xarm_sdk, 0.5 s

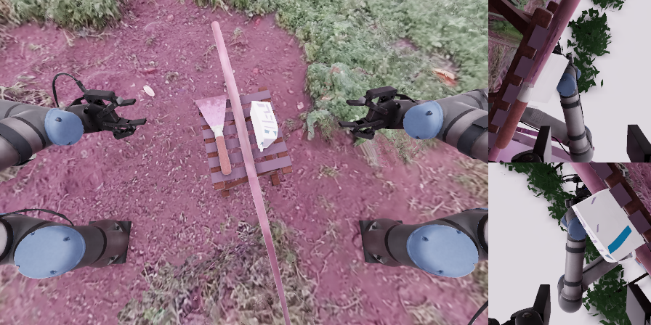R 334 -261 285, -1 100 6, -59 4 -81, 53. L 345 283 279, 9 -99 8, 48 12 87, 54. Camera 74 3 750, 27 0 -96, 0 -100 0
right.set_servo_cartesian([334.3, -261.3, 284.8, -85.5, 35.8, 3.4])
right.set_gripper_position(518)
left.set_servo_cartesian([345.2, 283.1, 278.5, 84.6, 28.9, 2.6])
left.set_gripper_position(519)

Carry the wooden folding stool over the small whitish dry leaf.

right.set_servo_cartesian([331.0, -238.8, 272.5, -84.4, 33.7, -1.4])
right.set_gripper_position(513)
left.set_servo_cartesian([340.3, 262.2, 267.1, 83.4, 27.7, 7.1])
left.set_gripper_position(516)
